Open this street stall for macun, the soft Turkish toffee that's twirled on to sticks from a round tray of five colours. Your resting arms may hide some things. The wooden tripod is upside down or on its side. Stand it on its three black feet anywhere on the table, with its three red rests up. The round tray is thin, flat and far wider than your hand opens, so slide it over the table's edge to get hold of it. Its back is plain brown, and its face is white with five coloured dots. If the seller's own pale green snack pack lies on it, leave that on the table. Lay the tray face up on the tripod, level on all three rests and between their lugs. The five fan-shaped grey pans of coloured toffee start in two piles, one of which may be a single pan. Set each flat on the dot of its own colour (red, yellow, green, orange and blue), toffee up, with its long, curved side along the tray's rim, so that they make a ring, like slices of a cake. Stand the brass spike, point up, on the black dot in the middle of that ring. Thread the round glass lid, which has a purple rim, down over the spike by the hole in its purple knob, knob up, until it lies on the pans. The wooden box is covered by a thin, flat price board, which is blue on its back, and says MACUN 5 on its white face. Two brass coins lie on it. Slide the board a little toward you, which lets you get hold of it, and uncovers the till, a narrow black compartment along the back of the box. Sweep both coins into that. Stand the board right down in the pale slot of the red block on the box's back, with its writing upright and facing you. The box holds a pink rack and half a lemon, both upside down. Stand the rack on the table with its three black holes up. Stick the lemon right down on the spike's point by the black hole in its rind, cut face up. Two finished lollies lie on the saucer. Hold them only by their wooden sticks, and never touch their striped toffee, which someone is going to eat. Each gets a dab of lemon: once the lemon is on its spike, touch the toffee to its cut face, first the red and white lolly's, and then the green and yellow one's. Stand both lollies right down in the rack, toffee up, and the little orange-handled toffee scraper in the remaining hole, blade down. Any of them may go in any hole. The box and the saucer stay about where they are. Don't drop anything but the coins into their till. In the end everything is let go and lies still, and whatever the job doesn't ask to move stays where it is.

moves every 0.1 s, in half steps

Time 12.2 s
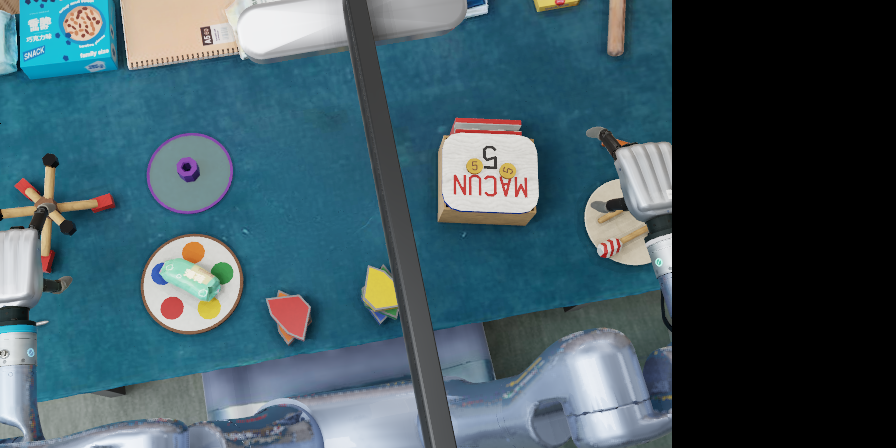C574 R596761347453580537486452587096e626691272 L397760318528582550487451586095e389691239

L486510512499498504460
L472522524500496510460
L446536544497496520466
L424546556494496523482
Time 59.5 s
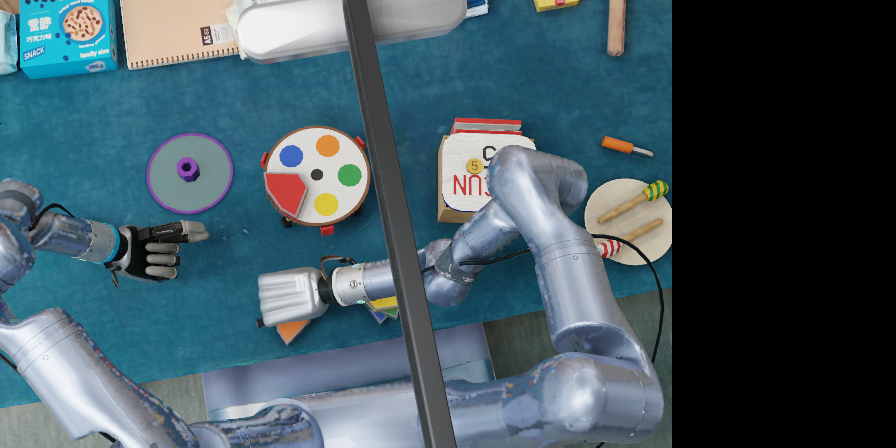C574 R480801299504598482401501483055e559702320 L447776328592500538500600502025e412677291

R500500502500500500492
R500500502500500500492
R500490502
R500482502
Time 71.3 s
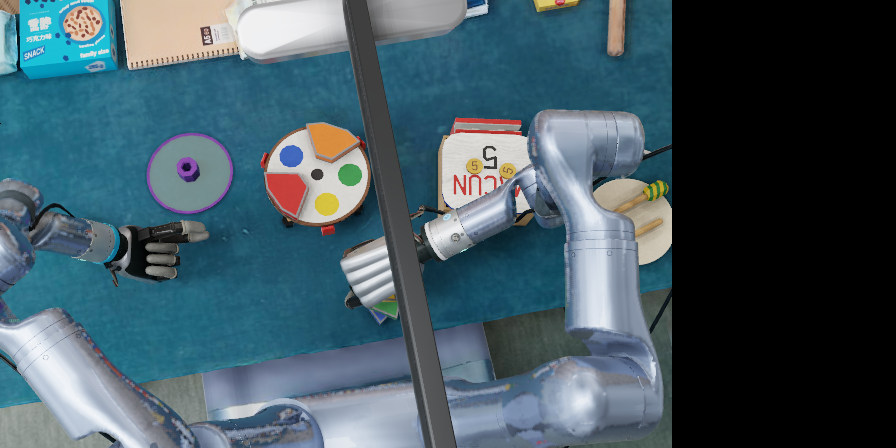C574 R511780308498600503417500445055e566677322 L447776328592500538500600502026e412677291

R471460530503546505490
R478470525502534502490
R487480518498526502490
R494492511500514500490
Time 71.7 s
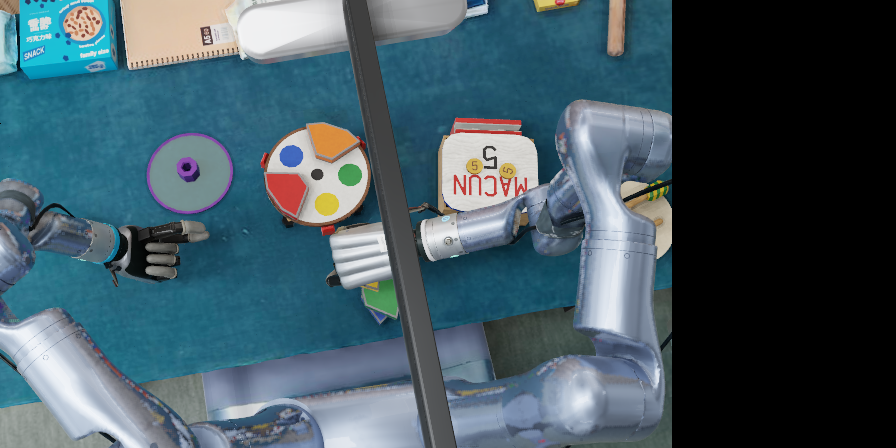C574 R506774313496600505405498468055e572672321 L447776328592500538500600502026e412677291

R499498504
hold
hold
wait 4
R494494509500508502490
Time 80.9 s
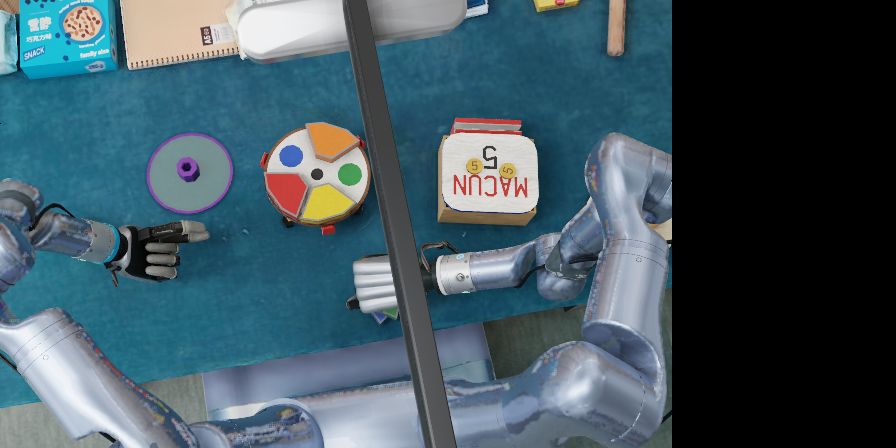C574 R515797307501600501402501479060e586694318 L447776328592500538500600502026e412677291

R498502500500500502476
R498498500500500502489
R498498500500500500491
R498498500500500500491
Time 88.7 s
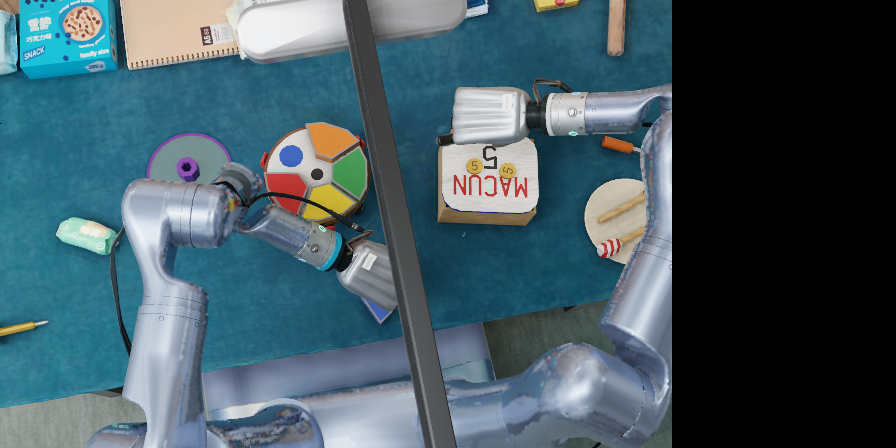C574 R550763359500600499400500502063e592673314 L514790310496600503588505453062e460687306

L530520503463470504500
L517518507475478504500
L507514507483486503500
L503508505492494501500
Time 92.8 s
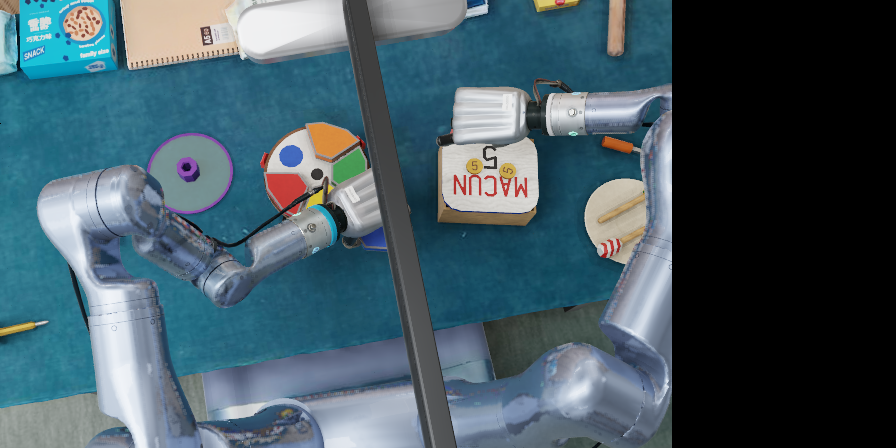C574 R550763359500600499400500502064e592673314 L513768326513598487586496551056e444670304

L488460526496452499490
L487462530496452501490
L484464534497452504490
L484466534500452502490
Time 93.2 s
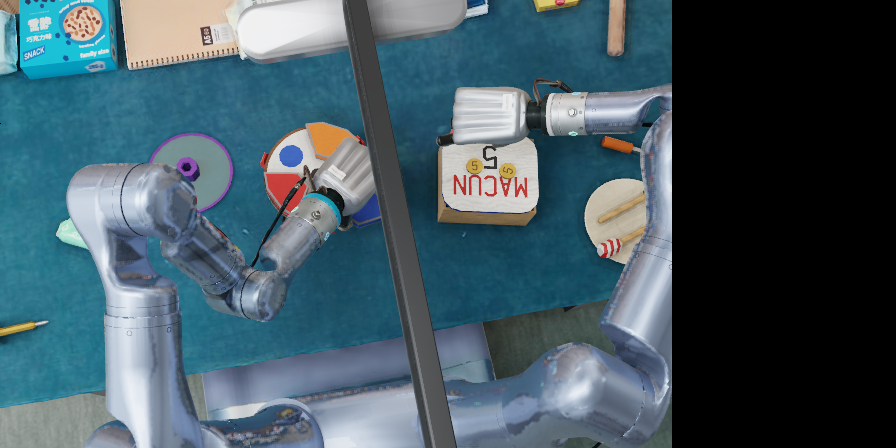C574 R550763359500600499400500502064e592673314 L507762334515598489559500580056e453663303

L482470536500452502490
L480474537499452504490
L481478541499452504490
L481480543501452504490
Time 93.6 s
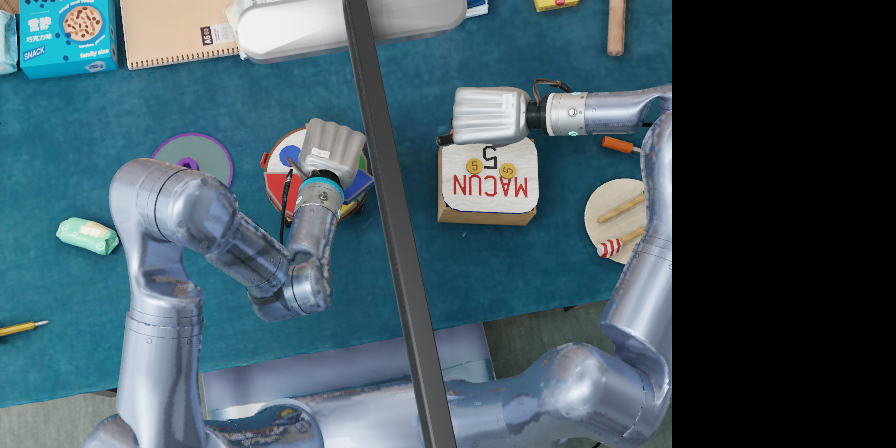C574 R550763359500600499400500502064e592673314 L500758341515599492524504597056e463658300

L479484543503450505490e553494485
L476486545503450505490e551504488
L474490544503450505490
L472494544506448503490
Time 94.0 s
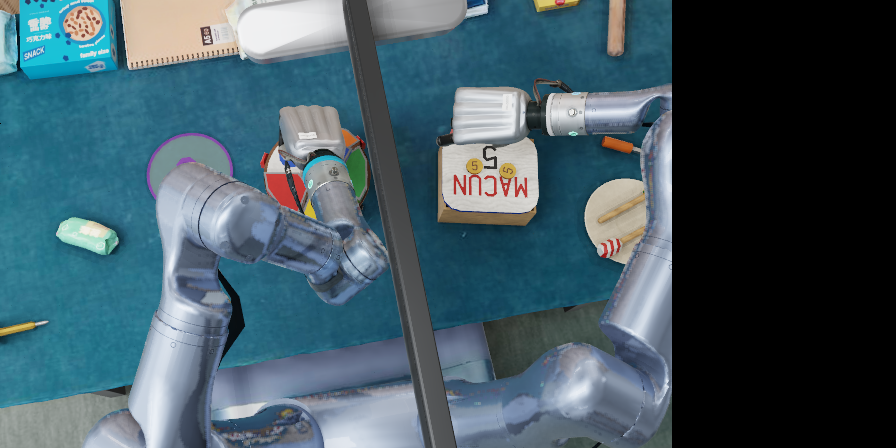C574 R550763359500600499400500502064e592673314 L492757349511599497481505598056e474660298

L473502542506446503490
L471504542508446503490
L469508539510446500490
L468514533511446498490
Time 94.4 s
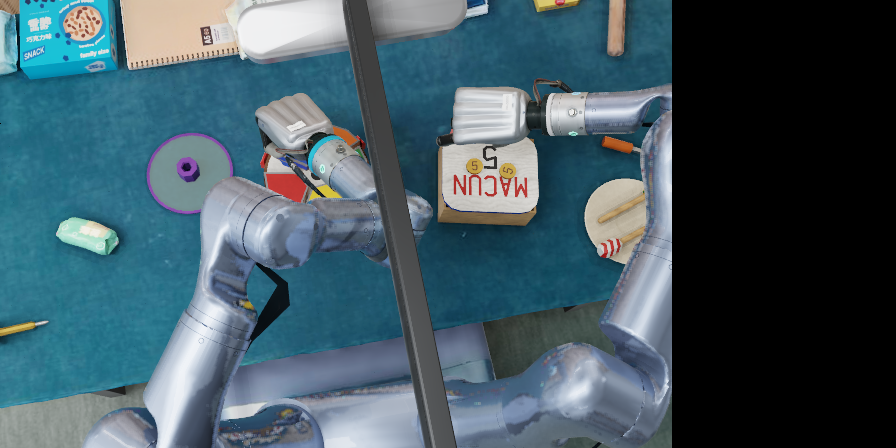C574 R550763359500600499400500502064e592673314 L485760356509600504445501584056e482672298

L467522525511446496490
L470526521513448494490
L480524513511462494490
L486522510509476493490
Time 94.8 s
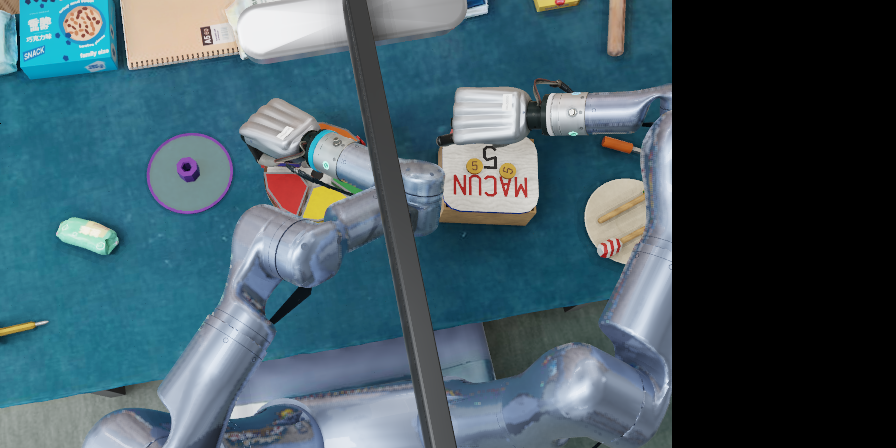C574 R550763359500600499400500502064e592673314 L480766358509599513423499564056e487687297

L493524507504490499490
L496528501
L498524502
L497518504
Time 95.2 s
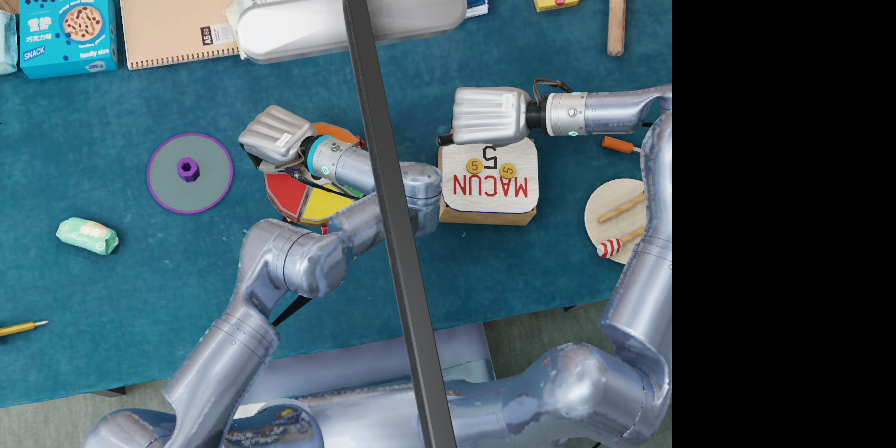C574 R550763359500600499400500502064e592673314 L480772358509599514421498561056e488694295

L499514504
L499512504
L499506504
hold
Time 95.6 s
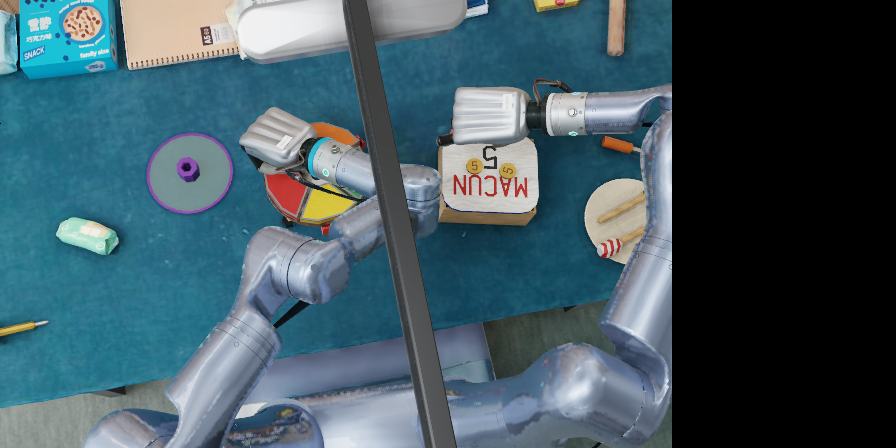C574 R550763359500600499400500502064e592673314 L480774359509598515421498561056e489696295

hold
hold
L500500500500500500519
L500500500500500500519
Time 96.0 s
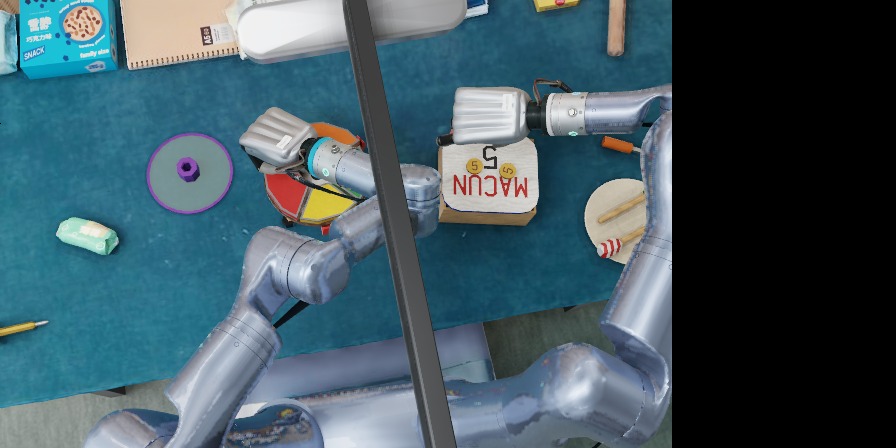C574 R550763359500600499400500502064e592673314 L480774359509598515421498561059e489696295

L500500500500500500510
L498500500500500500505
hold
hold
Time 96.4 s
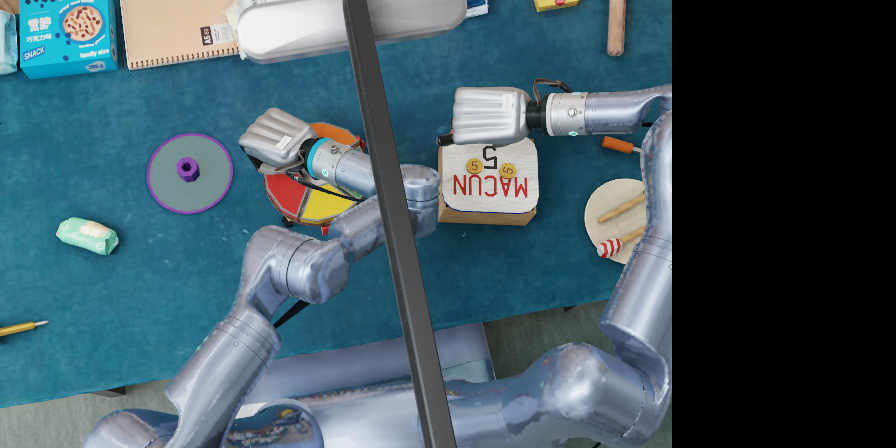C574 R550763359500600499400500502064e592673314 L479774358509598515421498561063e489696295

hold
L500488500
L498476498
L493458491496502501466
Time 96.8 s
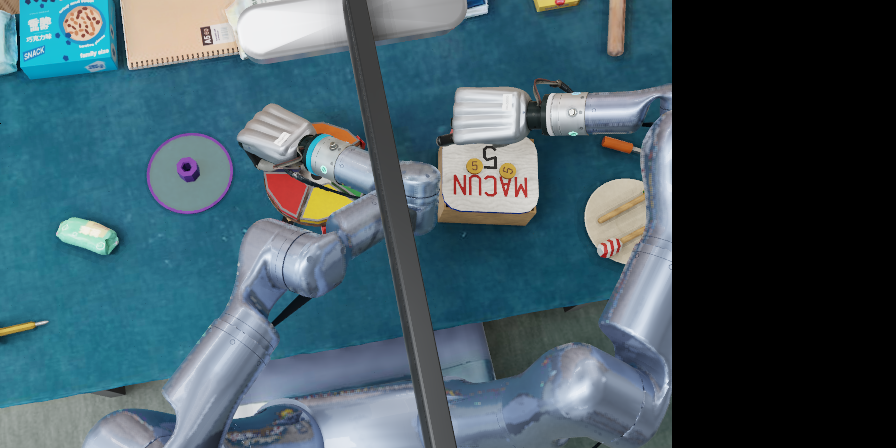C574 R550763359500600499400500502064e592673314 L479771359509598516421498561063e488693296

L490450484494504501466
L468450472481512507486
L448458459465522513500
L428468456464528510500
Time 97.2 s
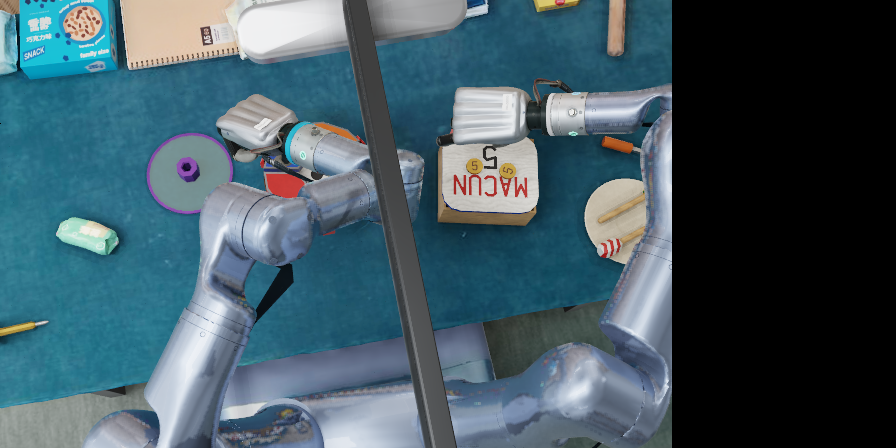C574 R550763359500600499400500502064e592673314 L471759354505600499428504569033e477675301

L422478457464532506500
L413494453464536506500
L410502457469536505500e388454504
L402512453471536505500e387466495
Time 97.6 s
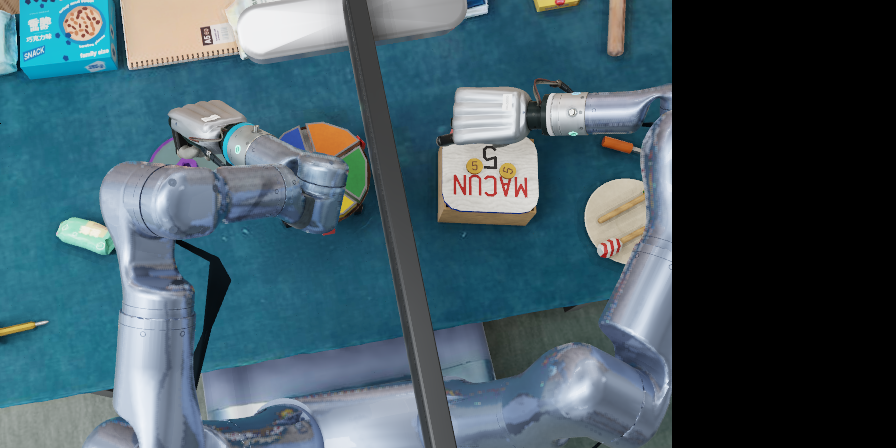C574 R550763359500600499400500502064e592673314 L454756348498598479444516581033e459662302

L405518452475536502500
L401526449477536504500
L397532448479534507500
L395540446483532507500
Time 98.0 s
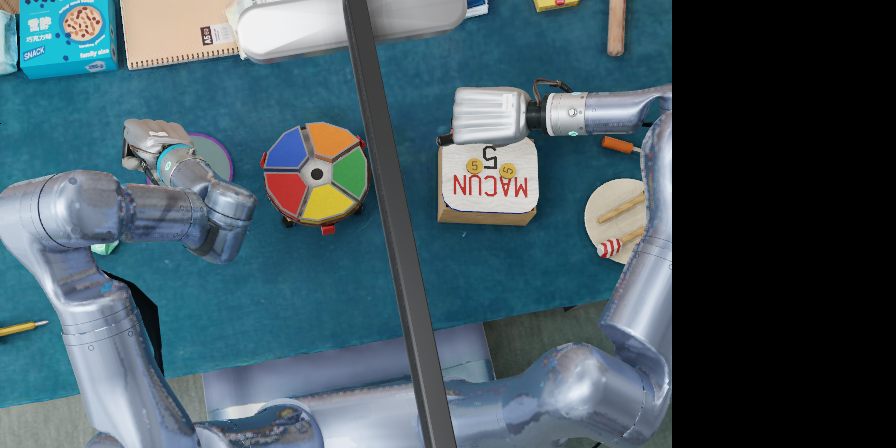C574 R550763359500600499400500502064e592673314 L431761340485593467469528591033e436657297

L392544444487532508500e406510468
L395548436488528510500e410524469
L397550436490522511500
L399554435495520515500
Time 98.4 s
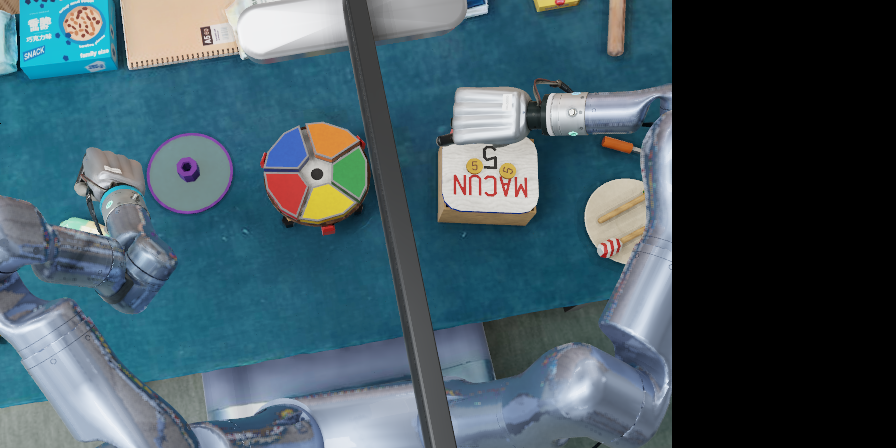C574 R550763359500600499400500502064e592673314 L410770331470590468488530595033e418663292

L395556434499516520500
L401560427502512525500
L400558429507508530500
L409558428511502534500
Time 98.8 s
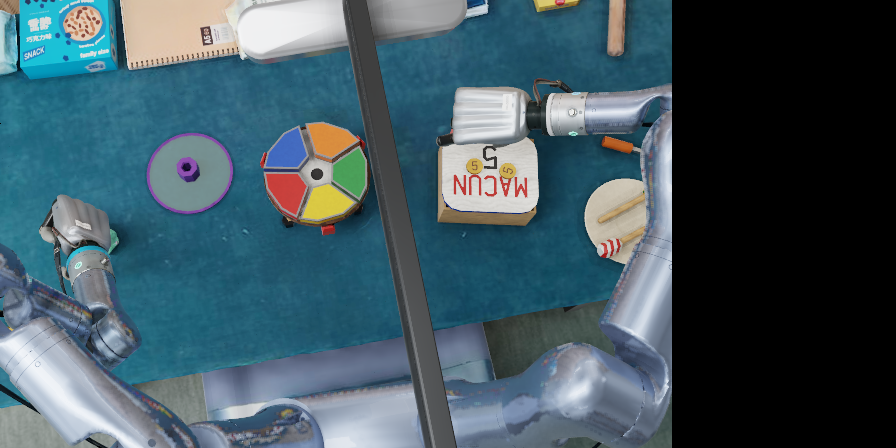C574 R550763359500600499400500502064e592673314 L391782317451584475493525597033e408683287

L412554431514498539500
L428550435515496541500
L436544437517490545500
L452536447517488543500
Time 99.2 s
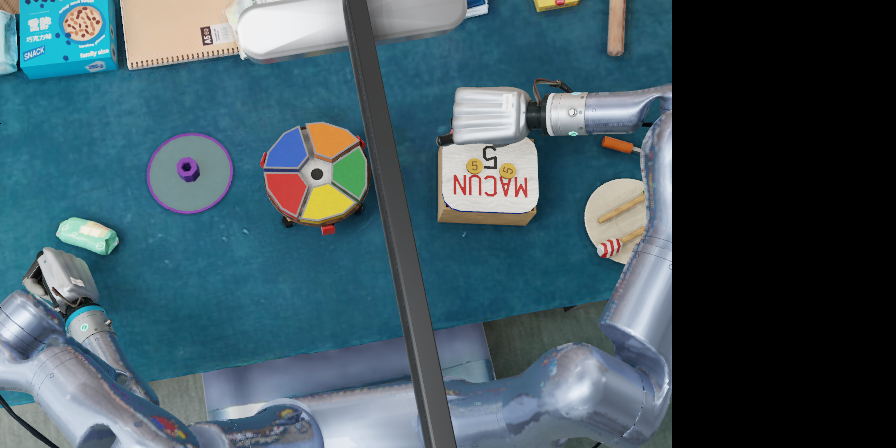C574 R550763359500600499400500502064e592673314 L379793305432571479485514598033e407711280

L459530453517486541500
L471518469515488531500
L479510478511492522500
L485498491506496513500
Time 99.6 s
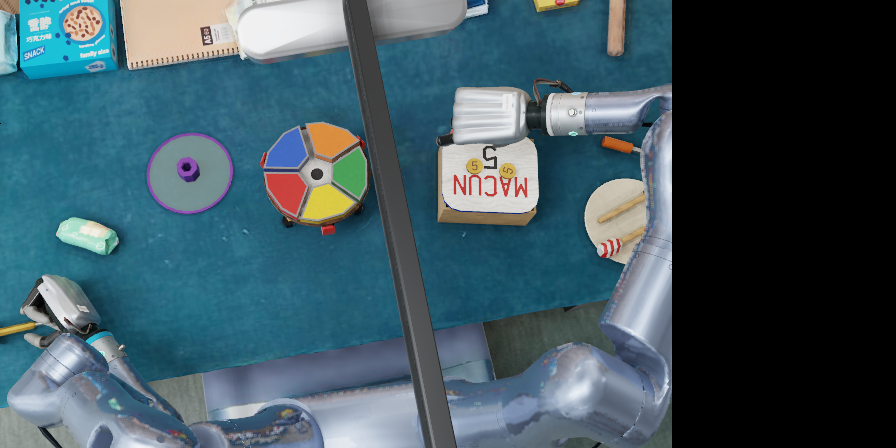C574 R550763359500600499400500502064e592673314 L374798297420556479475501597033e415729271

L494498497
L498496502
hold
hold
L488504500
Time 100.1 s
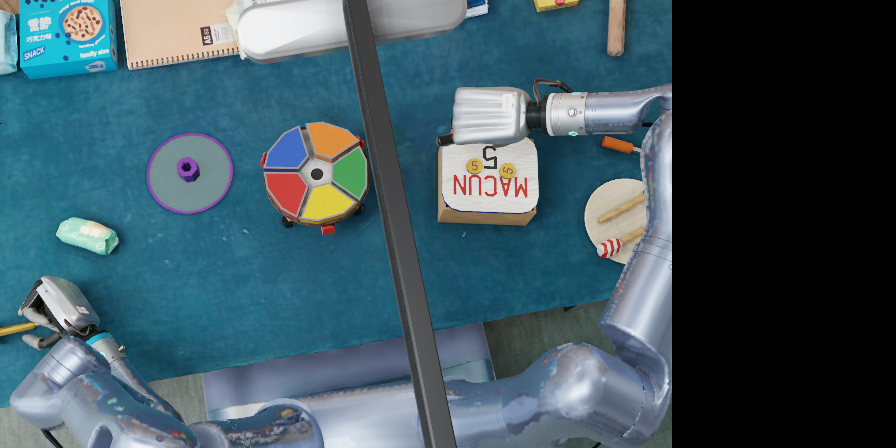C574 R550763359500600499400500502064e592673314 L373798296419555479475500597033e416730270

L476510498502500502500
L473514493
L477514494
L480512497
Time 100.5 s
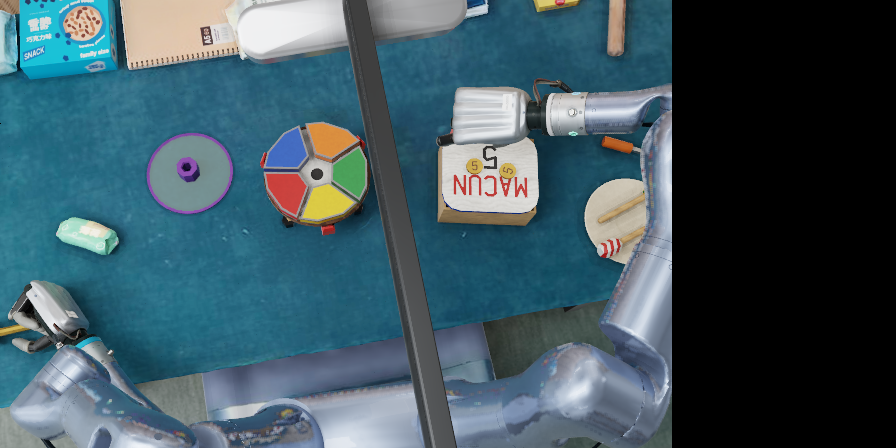C574 R550763359500600499400500502064e592673314 L368801295419555479474499597033e416731267

L484510497
L492506499500500500468
L498502500500500500468
L502502500500500500493
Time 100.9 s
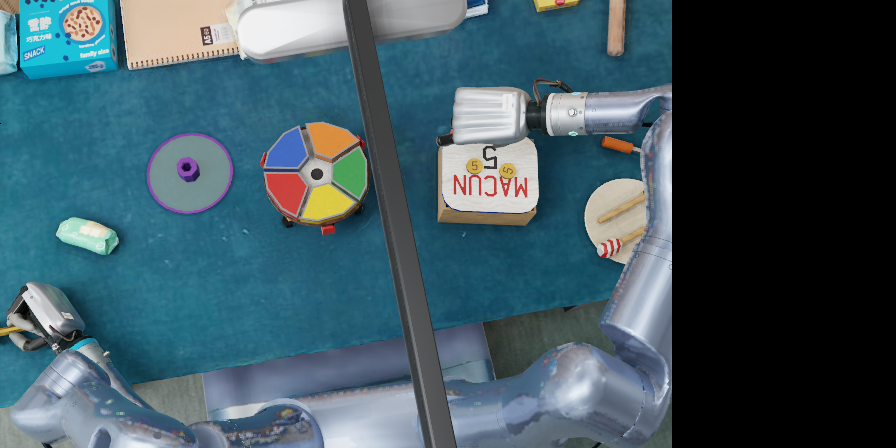C574 R550763359500600499400500502064e592673314 L366802295419554479474499597012e416732266

L502502500500500500493
L502502500500500500493
L500492500
L500482500
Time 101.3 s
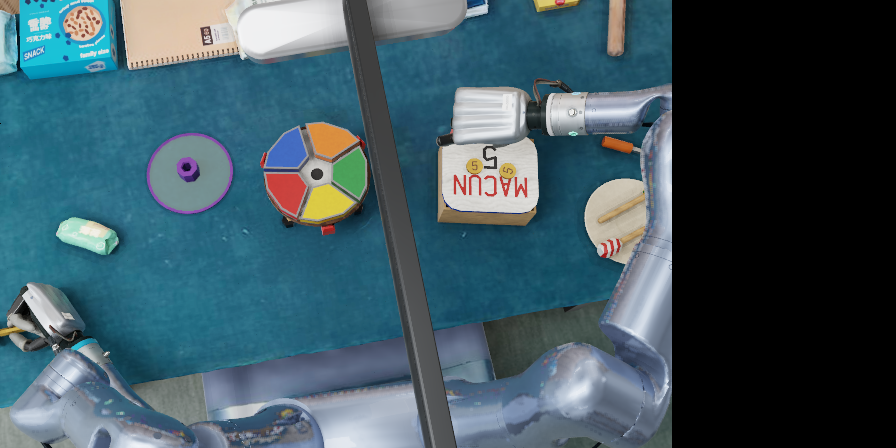C574 R550763359500600499400500502064e592673314 L366801294419554479474500597012e415731266

L500472502
L502468502
L502480500e484486497
L502494500e491496492
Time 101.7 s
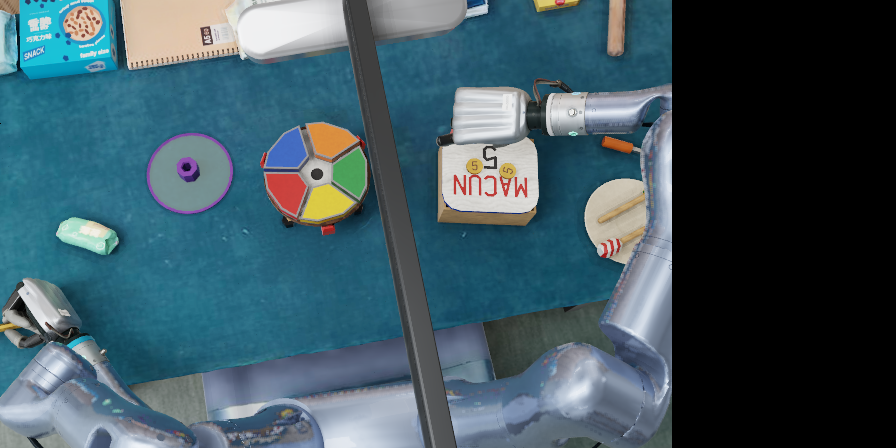C574 R550763359500600499400500502065e592673314 L367796295419554479475499597012e412728268

hold
hold
hold
L503492507501504492493
L506486515503508484493
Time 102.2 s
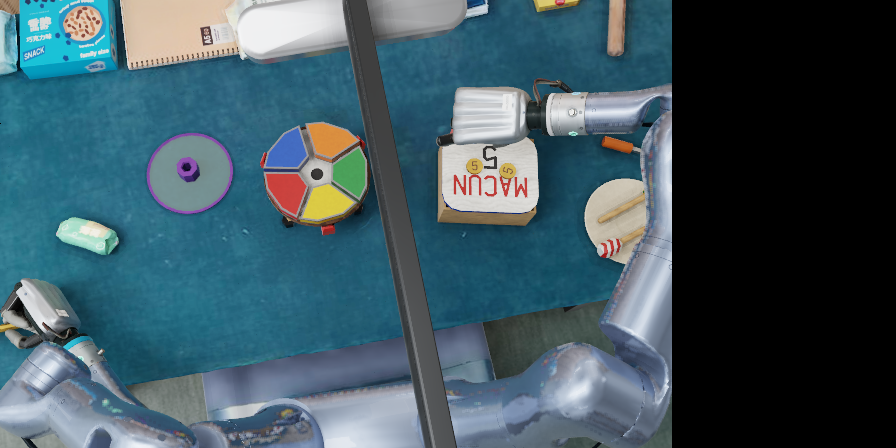C574 R550763359500600499400500502065e592673314 L367796295420557480475500597012e411727268

L517472529505516472493
L531466535503520460493
L542458539501518458493
L554458541499518455493
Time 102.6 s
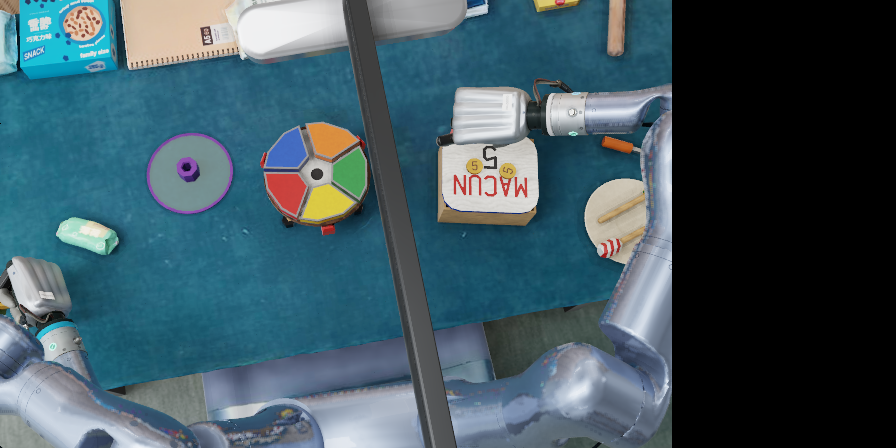C574 R550763359500600499400500502065e592673314 L374788305439579493490500599012e402707274

L565456545497518457493
L569452546497514459493
L581454550497514459493
L583454550496512463493
